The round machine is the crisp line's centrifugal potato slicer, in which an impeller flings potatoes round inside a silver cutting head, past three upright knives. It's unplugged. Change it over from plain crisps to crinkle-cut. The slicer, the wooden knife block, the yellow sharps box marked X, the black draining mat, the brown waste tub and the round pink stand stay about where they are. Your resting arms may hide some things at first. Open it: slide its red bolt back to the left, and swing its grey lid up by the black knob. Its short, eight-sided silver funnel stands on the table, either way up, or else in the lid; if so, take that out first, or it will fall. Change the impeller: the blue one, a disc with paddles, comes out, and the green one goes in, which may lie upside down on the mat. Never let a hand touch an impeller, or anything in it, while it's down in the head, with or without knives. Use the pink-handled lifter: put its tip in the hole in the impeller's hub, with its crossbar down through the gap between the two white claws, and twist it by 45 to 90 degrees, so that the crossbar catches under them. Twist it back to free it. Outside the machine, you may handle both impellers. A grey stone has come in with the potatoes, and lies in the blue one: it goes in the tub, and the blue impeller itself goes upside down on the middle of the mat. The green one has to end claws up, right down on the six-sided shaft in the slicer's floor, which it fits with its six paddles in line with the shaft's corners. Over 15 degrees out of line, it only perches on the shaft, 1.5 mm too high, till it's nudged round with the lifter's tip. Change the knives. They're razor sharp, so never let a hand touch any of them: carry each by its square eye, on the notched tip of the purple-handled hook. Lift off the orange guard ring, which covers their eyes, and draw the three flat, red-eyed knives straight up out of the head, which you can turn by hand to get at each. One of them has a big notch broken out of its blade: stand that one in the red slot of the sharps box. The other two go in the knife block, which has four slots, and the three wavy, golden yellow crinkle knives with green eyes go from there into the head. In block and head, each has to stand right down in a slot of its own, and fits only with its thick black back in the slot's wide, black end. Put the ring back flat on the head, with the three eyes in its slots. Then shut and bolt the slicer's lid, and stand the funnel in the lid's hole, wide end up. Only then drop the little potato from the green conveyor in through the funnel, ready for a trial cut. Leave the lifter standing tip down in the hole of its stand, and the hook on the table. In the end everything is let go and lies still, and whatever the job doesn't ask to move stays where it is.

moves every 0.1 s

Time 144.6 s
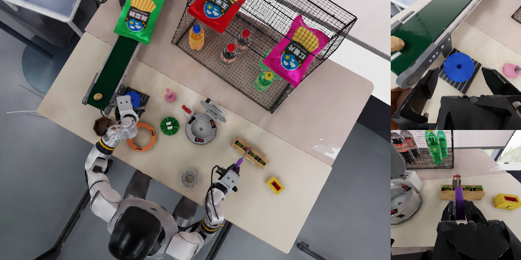C585 R539791243554551567579497438016e507791177 L434802307488571570598499518081e408778244

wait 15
R500500499
R499500499
Re506497493
Re507497492
R498500501
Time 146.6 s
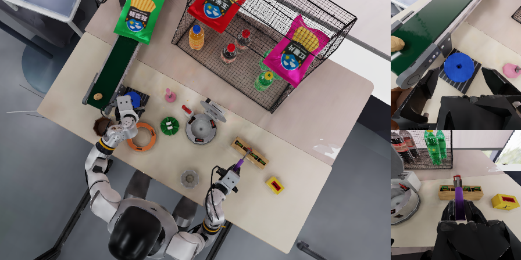C585 R540791243555551566578497438016e508791176 L434802307488571570598499518081e408778244

R498501501
hold
hold
hold
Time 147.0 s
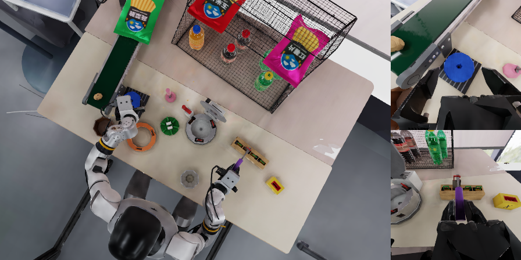C585 R539791243554551567578497438016e508791176 L434802307488571570598499518081e408778244

hold
hold
hold
hold
hold
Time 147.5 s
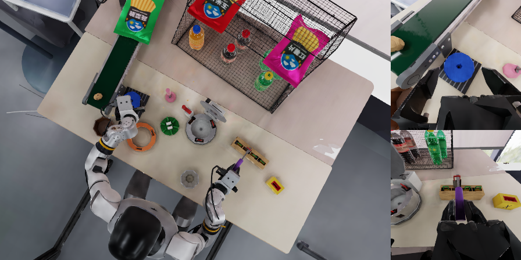C585 R539791243555551566578497438016e508791176 L434802307488571570598499518081e408778244

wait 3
R499500500
R498501501
R498503501
R498506501
